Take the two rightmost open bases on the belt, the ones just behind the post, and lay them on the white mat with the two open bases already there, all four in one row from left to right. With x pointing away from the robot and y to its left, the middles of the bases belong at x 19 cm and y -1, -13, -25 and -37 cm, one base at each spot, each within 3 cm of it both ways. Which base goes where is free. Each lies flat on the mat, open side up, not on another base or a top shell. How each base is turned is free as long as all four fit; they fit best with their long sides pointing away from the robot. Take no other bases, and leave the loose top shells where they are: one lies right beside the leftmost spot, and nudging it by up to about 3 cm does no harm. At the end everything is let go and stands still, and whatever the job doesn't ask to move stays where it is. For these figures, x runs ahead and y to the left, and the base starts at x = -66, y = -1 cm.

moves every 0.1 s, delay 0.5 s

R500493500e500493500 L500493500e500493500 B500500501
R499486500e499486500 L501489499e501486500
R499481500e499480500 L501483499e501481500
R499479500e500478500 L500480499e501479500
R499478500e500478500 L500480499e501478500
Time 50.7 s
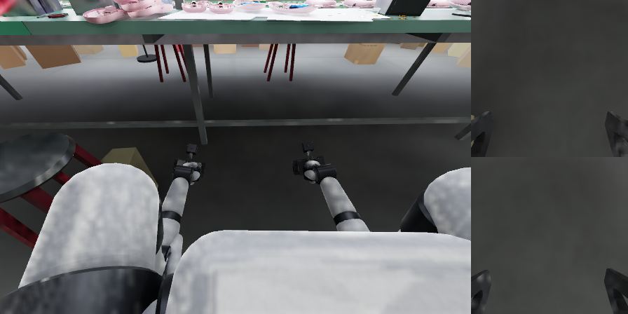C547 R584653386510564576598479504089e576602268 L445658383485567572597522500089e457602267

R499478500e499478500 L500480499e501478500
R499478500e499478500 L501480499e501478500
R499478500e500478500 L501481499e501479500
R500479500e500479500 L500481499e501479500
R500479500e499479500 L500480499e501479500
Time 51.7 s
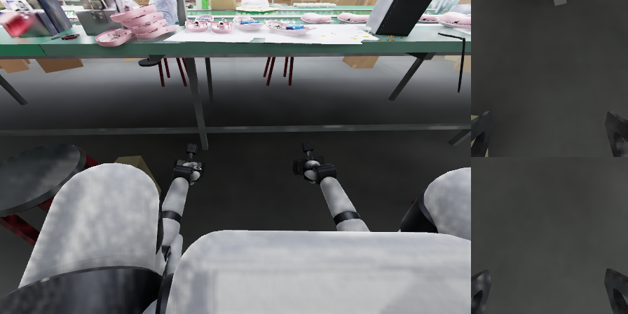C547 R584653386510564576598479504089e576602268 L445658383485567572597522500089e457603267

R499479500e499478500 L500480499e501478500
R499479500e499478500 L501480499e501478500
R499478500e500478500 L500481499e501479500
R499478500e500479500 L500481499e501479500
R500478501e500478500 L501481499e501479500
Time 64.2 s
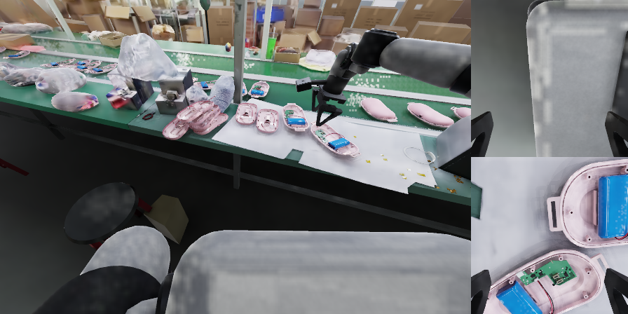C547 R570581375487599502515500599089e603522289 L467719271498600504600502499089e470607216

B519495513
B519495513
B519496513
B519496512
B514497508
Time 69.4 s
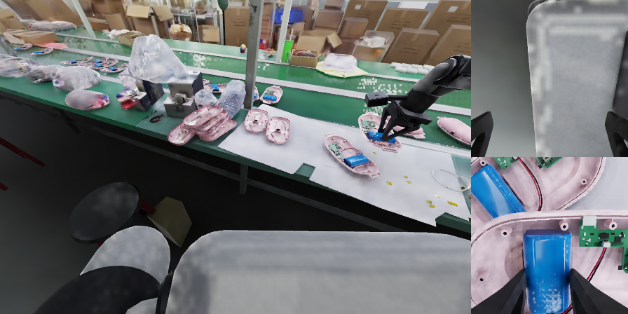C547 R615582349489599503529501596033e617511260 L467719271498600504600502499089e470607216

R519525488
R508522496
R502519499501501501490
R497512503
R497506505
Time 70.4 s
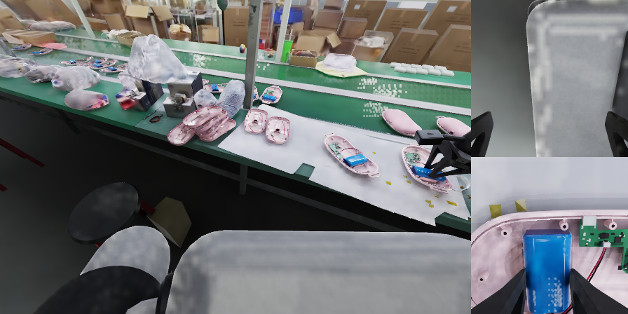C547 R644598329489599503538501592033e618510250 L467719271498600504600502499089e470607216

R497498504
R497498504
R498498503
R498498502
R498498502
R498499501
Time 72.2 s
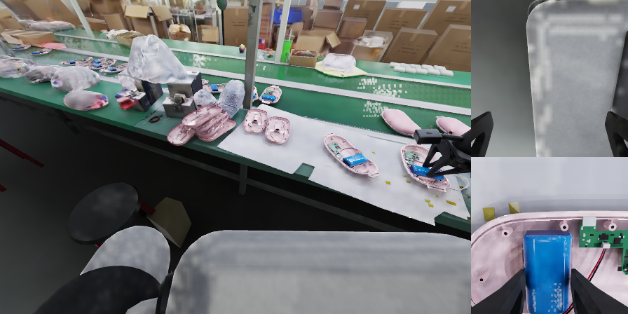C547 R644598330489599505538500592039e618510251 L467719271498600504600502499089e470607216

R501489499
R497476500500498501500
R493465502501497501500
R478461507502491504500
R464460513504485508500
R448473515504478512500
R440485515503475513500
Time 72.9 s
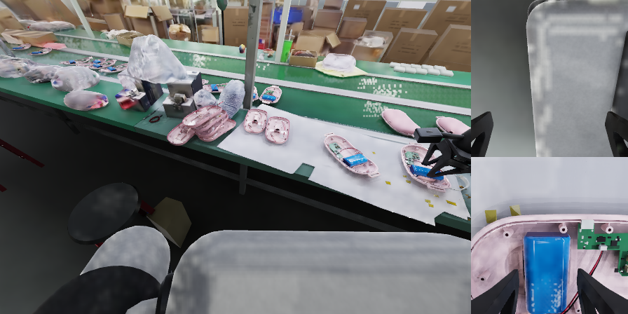C547 R643595330488599504537501593045e618509250 L467719271498600504600502499089e470607216

R435491516501473514500
R433492517500472515500
R444497515500477513500
R454504512499481510500
R472512507498488506500
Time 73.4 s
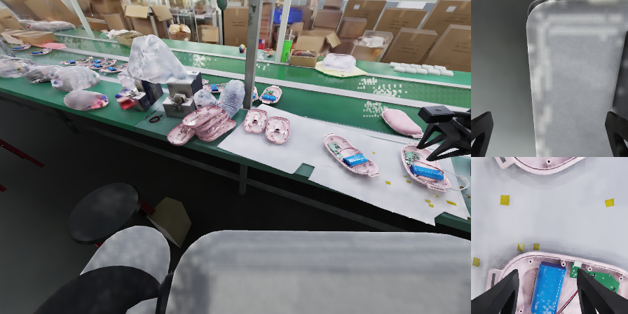C547 R628582333474597503515501599045e617507248 L467719271498600504600502499089e470607216

R483515506499493504500
R494514503499497502500
R499510503
R502504503
R503502503
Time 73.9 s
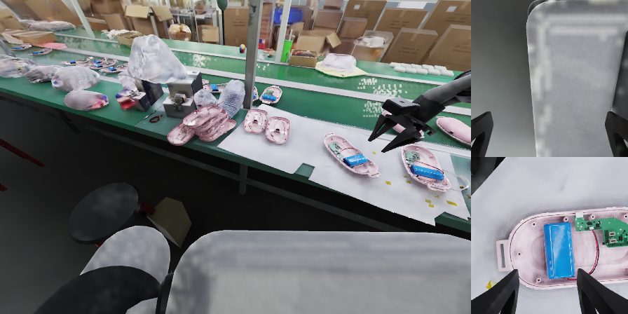C547 R599582339455589488474500597045e618513258 L467719271498600504600502499089e470607216

R503500503
R503499503
R503499503
R503499503
R502499502
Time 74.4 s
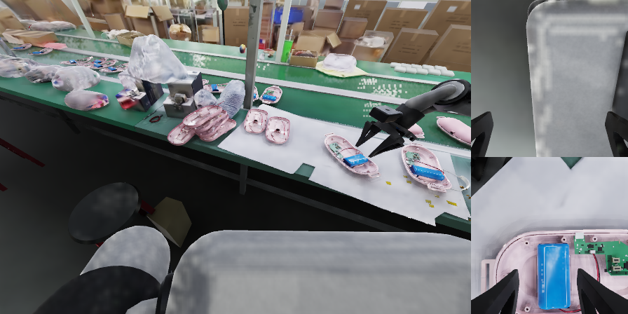C547 R595587339453586484470501595045e618517262 L467719271498600504600502499089e470607216

R501499501
hold
hold
R501504502
R501508503501499500500
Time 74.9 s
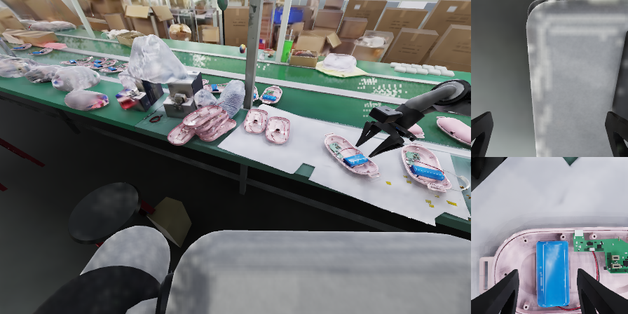C547 R596587340453587484470501595045e618517262 L467719271498600504600502499089e470607216

R500516502
R500520501
R500519500
R499515500
R499510500
R499508499
R500505499
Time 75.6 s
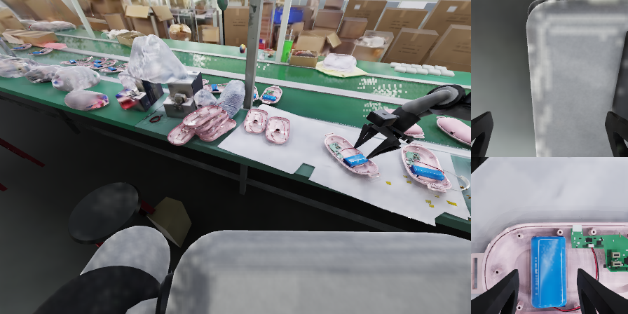C547 R596591341454587485469500595045e618519264 L467719271498600504600502499089e470607216

R500503499
R500501499499500500490
R500501499499500500490
R500501499499500500481
R500500499500500500481
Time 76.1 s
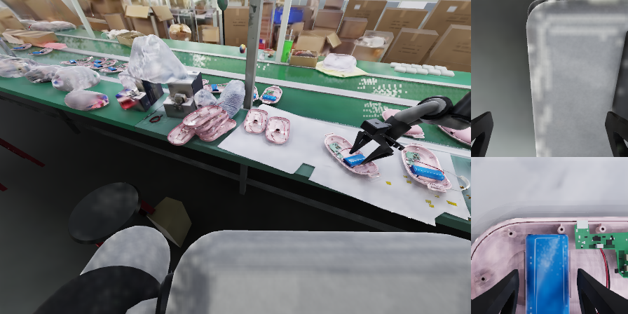C547 R596597341453587485469500595045e618521266 L467719271498600504600502499089e470607216

R500500499500500500481
R500500499500500500490
R500500500500500500490
R500496500500500500490
R500493499
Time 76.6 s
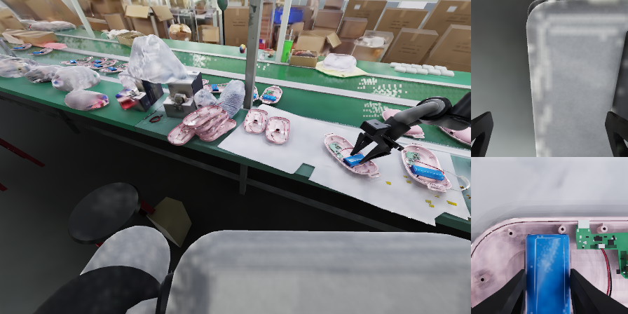C547 R596598341453587485469500595034e618522266 L467719271498600504600502499089e470607216

R500483499
R500475500
R503460501500505501490
R506451502501509501490
R517460502501518500490
R525475501501525500490
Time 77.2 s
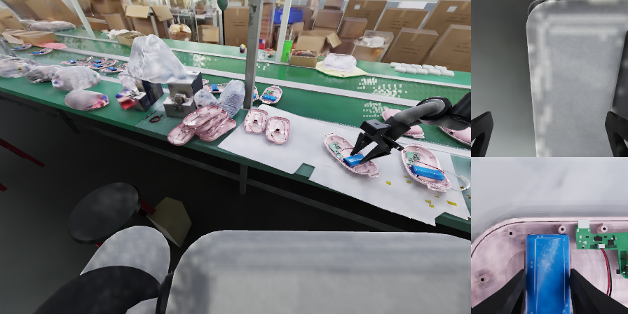C547 R597597341454587485469500595034e618520265 L467719271498600504600502499089e470607216

R529490500500529500490
R529495499500529501490
R524502500501526501490
R522509500501523501490
R513522499500515501490
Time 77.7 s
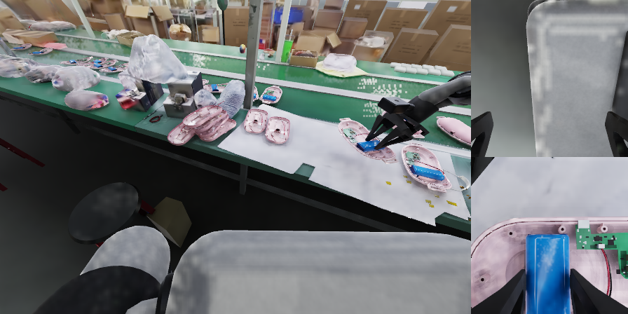C547 R601582342452587494487500599034e618514259 L467719271498600504600502499089e470607216

R506529500501509501490
R501529499500504501490
R498524499
R498514502
R500508502
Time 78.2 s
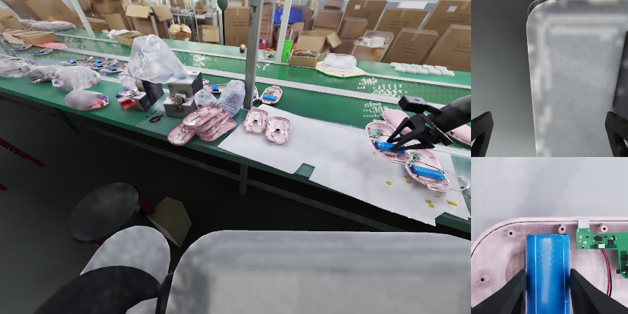C547 R615585342455588516531499595034e618510252 L467719271498600504600502499089e470607216

R500503502
R500502502
hold
hold
hold
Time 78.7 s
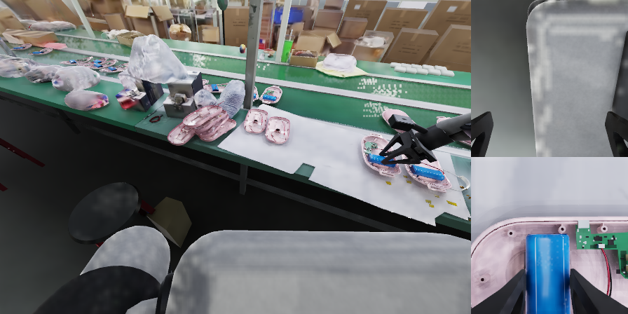C547 R616597341455587517536500593034e619513254 L467719271498600504600502499089e470607216

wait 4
R500499500500501500514
R500499500500501500513
R500499499500500501510
hold
hold
hold
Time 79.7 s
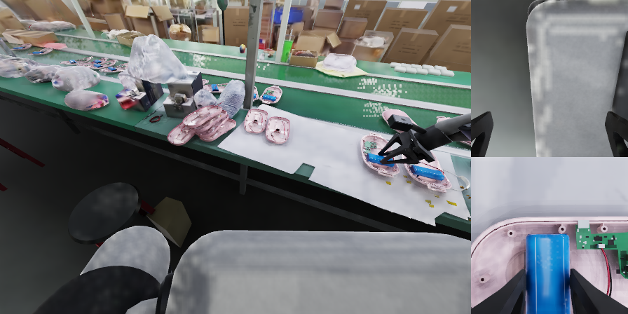C547 R616597342455587519537499593035e619513254 L467719271498600504600502499089e470607216

R500494499
R500488500
R497477503
R497467506500501501500
R488460522502501504500
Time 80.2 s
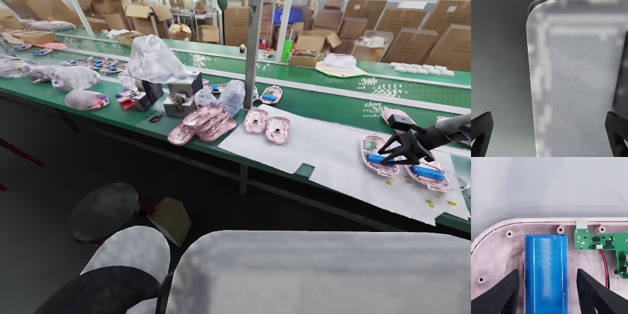C547 R616597342455587519537499593045e619513254 L467719271498600504600502499089e470607216

R481460534504502506500
R471474548505503508500
R468487554504505510500
R465493559504508510500
R465496559504511510500
R470500551505511508500
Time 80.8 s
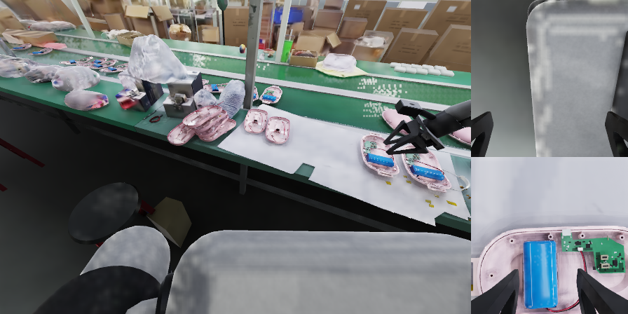C547 R614584349452585521540499592045e618512256 L467719271498600504600502499089e470607216

R474504543504510507500
R484512527502507505500
R490516517502504503500
R495514508501502502500
R498509504
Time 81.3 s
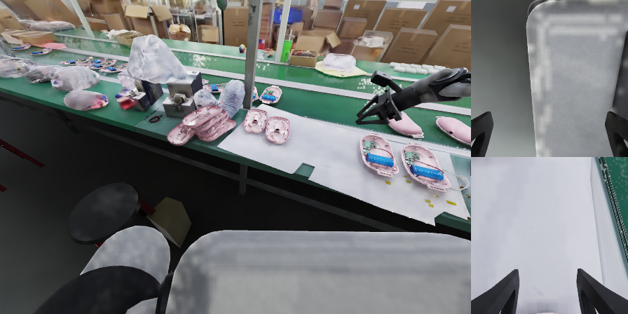C547 R601580374445576534552499586045e616519269 L467719271498600504600502499089e470607216

R499502503
R499498504
R499497503
R500496503e502504499
R499497502
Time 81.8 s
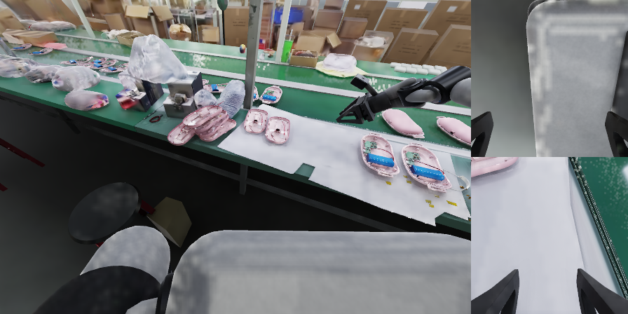C547 R595587383445573540559500581045e614525277 L467719271498600504600502499089e470607216

R498500500
hold
hold
B506501503
B511501506
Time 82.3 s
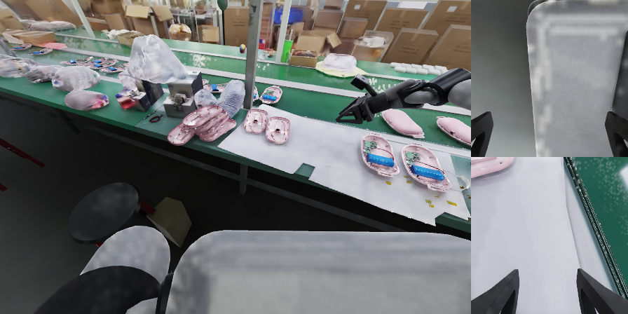C547 R594586385443571542560500580045e614527277 L467719271498600504600502499089e470607216

B516502509
R499498500 B519502509
R499497500 B520502510
R500497501 B520502510
R501498501 B520502510
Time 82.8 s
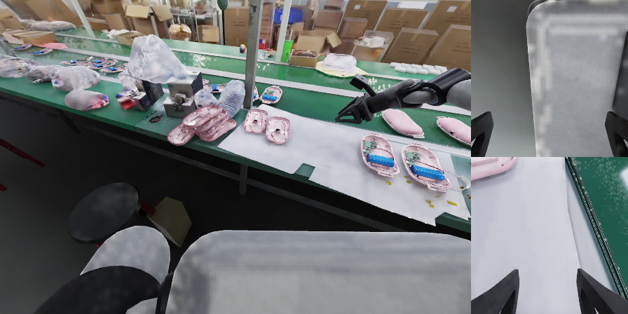C547 R595587385444571542559500580045e614527278 L467719271498600504600502499089e470607216

B520503510
B520503510
B520503510
B520502510
B520502510
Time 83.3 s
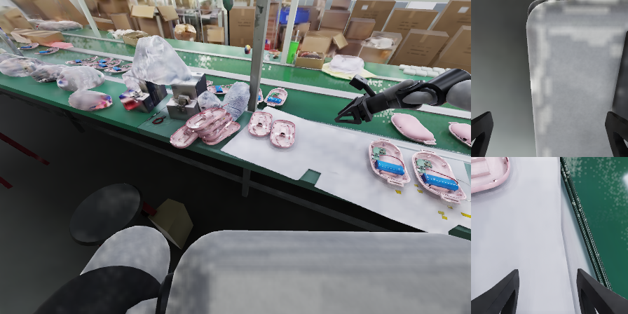C547 R594587385444571542559500581045e614527277 L467719271498600504600502499089e470607216

B520502510
B519502510
B519503510
B519503510
B520503510
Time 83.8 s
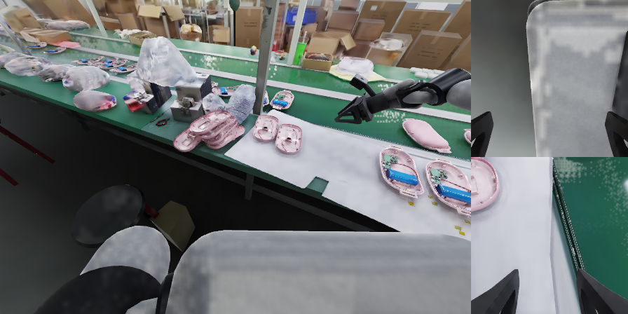C547 R594587385444571542559500581045e614527277 L467719271498600504600502499089e470607216

B520502510
B520502510
B520502510
B520502510
B520502510
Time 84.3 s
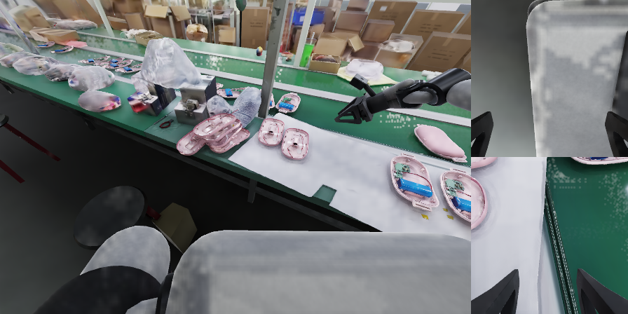C547 R594587385444571542559500581045e614527277 L467719271498600504600502499089e470607216

B520502510
B520503510
B520503510
B520503510
B520502510
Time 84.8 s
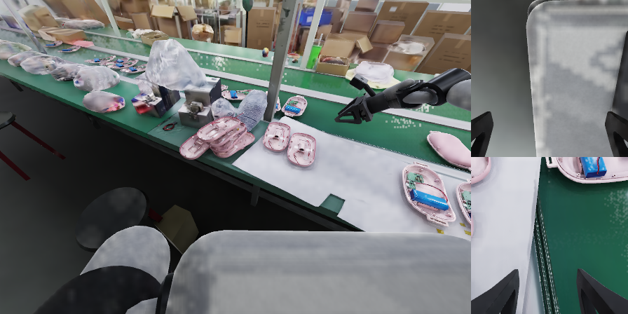C547 R594587385444571542559500581045e614527277 L467719271498600504600502499089e470607216

B520502510
B520502510
B519502510
B519502510
B519502510
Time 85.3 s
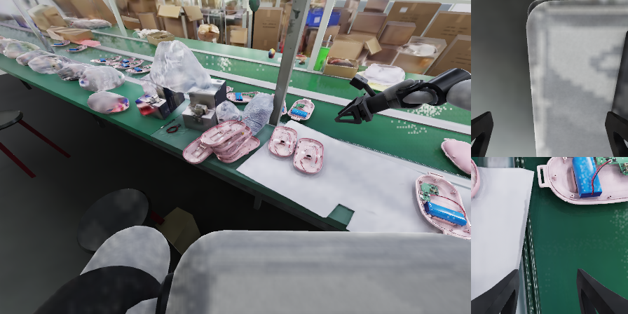C547 R594587385444571542559500581045e614527277 L467719271498600504600502499089e470607216

B520502510
B520502510
B520503510
B520503510
B520503510
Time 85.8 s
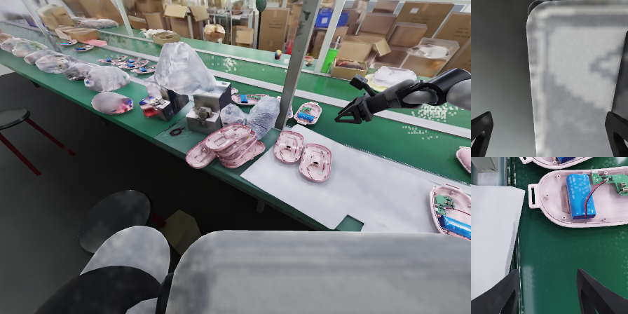C547 R594587385444571542559500581045e614527277 L467719271498600504600502499089e470607216

B520502510
B520502510
B520502510
B520502510
B520502510
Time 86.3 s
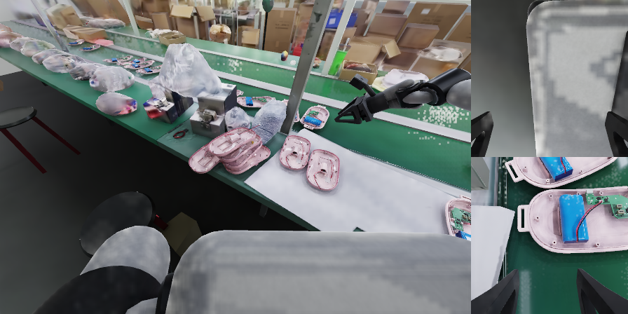C547 R594587385444571542559500581045e614527277 L467719271498600504600502499089e470607216

B520502510
B520502510
B520502510
B520502510
B515502507
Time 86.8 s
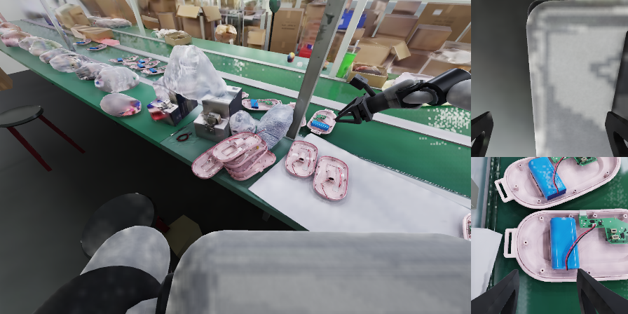C547 R594587385444571542559500581045e614527277 L467719271498600504600502499089e470607216

B510501504
B505501501
hold
hold
hold
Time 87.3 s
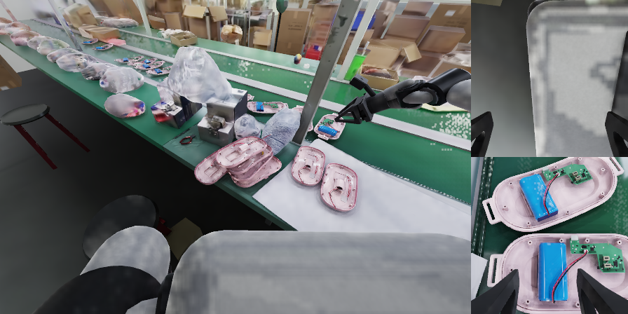C547 R594587385444571542559500581045e615527277 L467719271498600504600502499089e470607216

R501506498
R503513498500501500500
R503523498
R502530498
R503529498
R501526499
R499516501
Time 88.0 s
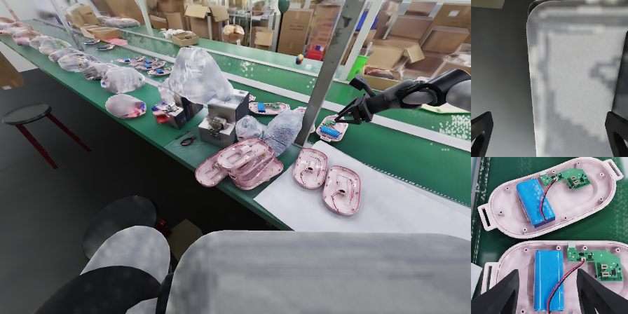C547 R594589384444571542560500580045e614529278 L467719271498600504600502499089e470607216

R499511501
R500506501
R501503501
R501501501500501499490
R501501501500501499490
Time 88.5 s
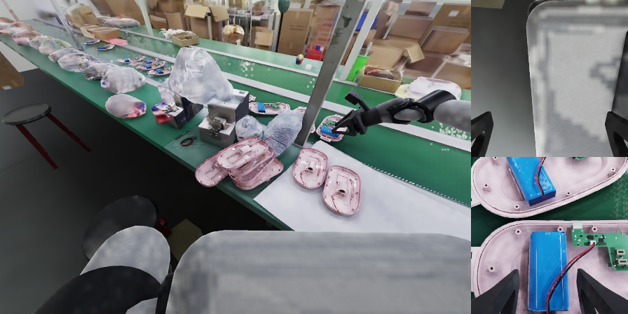C547 R596600383444572542560500580045e615533278 L467719271498600504600502499089e470607216

R500501501500500500481
R499501500500500500481
R499500501500500500481
R500500500500500500490
R499500500500500500490
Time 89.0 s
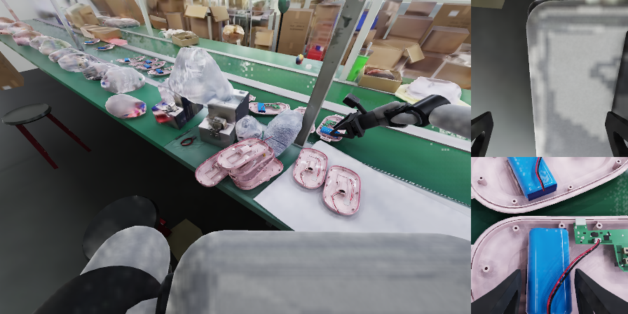C547 R596602384445572542560500580038e614534279 L467719271498600504600502499089e470607216

R500496500500500500490
R500492500
R499483497
R500473496
R499456489
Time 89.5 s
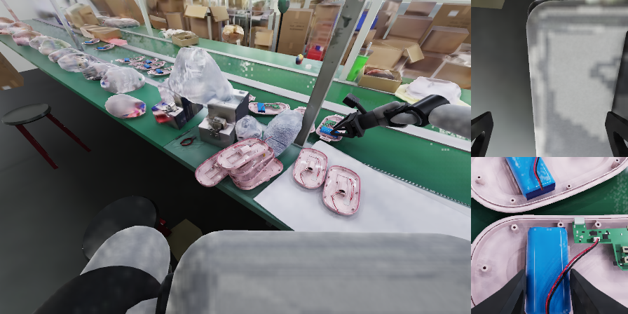C547 R596602384445572542561500580034e614534279 L467719271498600504600502499089e470607216

R500445483
R500447463
R502458445
R503477432
R505486431
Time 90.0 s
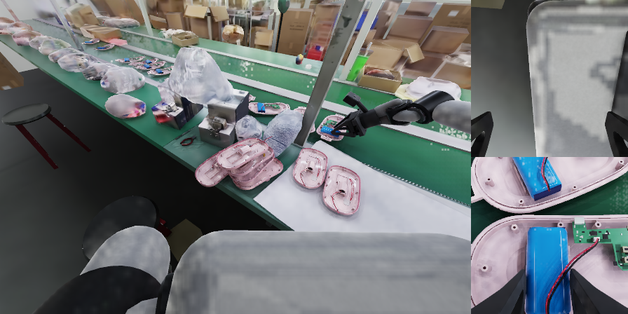C547 R595598381445573541560501580034e615530276 L467719271498600504600502499089e470607216

R502489431502501500490
R501489432
R501489433
R501490432
R501492432502500499490
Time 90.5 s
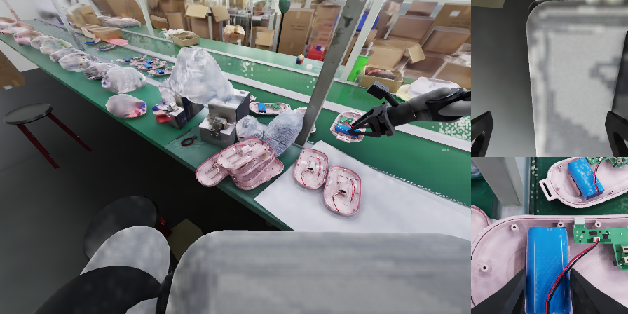C547 R593583357444573540559501580033e618512254 L467719271498600504600502499089e470607216

R501493431e460474451
R500501438e463479463
R500511443
R498522457
R497524472
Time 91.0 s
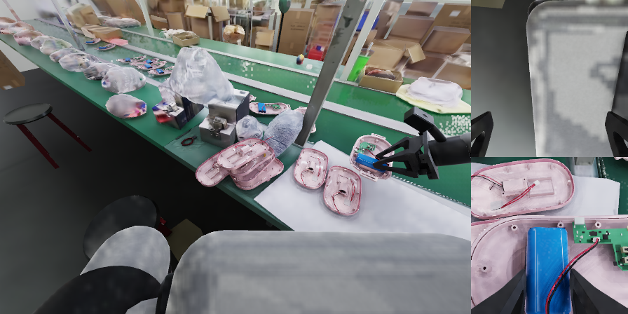C547 R593582318444572541560501580033e608498225 L467719271498600504600502499089e470607216

R499524486
R501523493
R499515500
R498510501
R500505501
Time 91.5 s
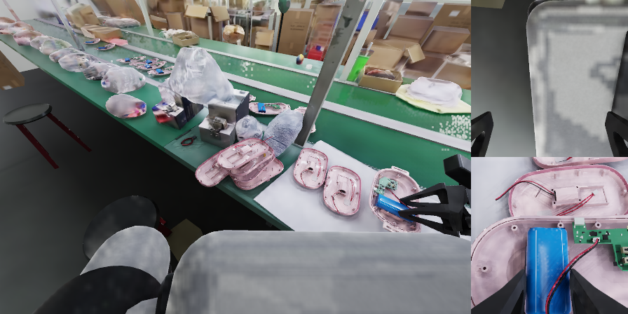C547 R591589292444572542559500580033e597492212 L467719271498600504600502499089e470607216

R500501501
hold
hold
hold
hold
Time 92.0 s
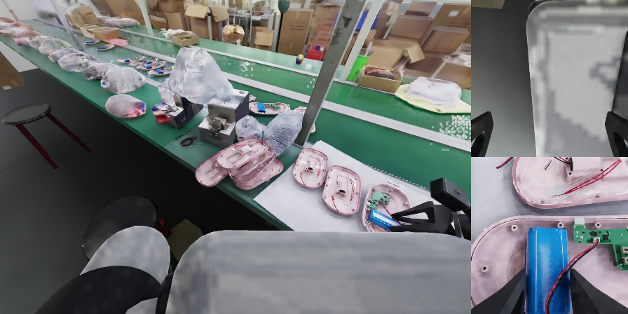C547 R592597290444572541560500580033e600494216 L467719271498600504600502499089e470607216

R500499501500500500514
R500499501500500500513
R500499501500500500511
hold
hold
hold
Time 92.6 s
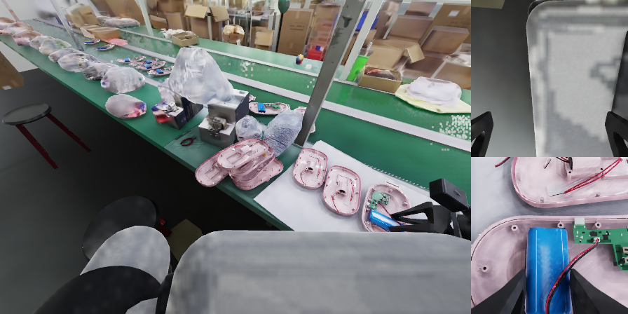C547 R592597290444572542559500580035e601494217 L467719271498600504600502499089e470607216

R500494501
R500488501
R500477509502497502500
R500468516503495504500
R499467535506489508500
R498471548508485511500
R497481561508480515500
